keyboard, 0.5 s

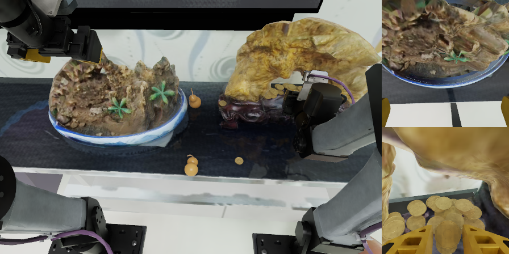R 306 447 472, 21 26 94, 97 1 -22, 22. L -252 248 380, 4 89 45, 100 0 -9, 93. Camera 546, -2 78 62, 100 3 0

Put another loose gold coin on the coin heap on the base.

R> d1 f2 s1 e1 j1 z14
